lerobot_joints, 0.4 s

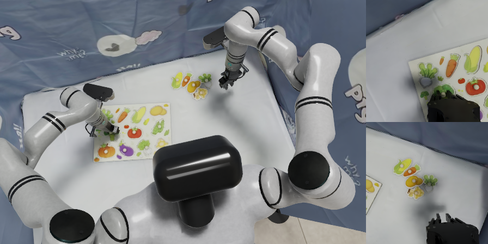R joints 63 83 -127 -53 -102 -90 188, 373 -246 86, -11 -3 -99, 34 -94 -1, 22. L joints -47 -82 136 79 110 75 -199, 322 236 17, -1 1 -100, -46 -89 0, 23. Camera 39 17 950, 26 -7 -96, -24 -97 0
{"right_j1.pos": 62.6, "right_j2.pos": 83.1, "right_j3.pos": -127.5, "right_j4.pos": -53.2, "right_j5.pos": -101.5, "right_j6.pos": -90.2, "right_j7.pos": 187.6, "right_grip.pos": 34, "left_j1.pos": -46.8, "left_j2.pos": -81.6, "left_j3.pos": 136.2, "left_j4.pos": 79.0, "left_j5.pos": 109.6, "left_j6.pos": 75.1, "left_j7.pos": -199.0, "left_grip.pos": 36}

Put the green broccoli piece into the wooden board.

{"right_j1.pos": 62.6, "right_j2.pos": 83.1, "right_j3.pos": -127.5, "right_j4.pos": -53.2, "right_j5.pos": -101.5, "right_j6.pos": -90.2, "right_j7.pos": 187.6, "right_grip.pos": 34, "left_j1.pos": -47.7, "left_j2.pos": -76.1, "left_j3.pos": 133.3, "left_j4.pos": 86.2, "left_j5.pos": 106.0, "left_j6.pos": 79.7, "left_j7.pos": -201.8, "left_grip.pos": 34}
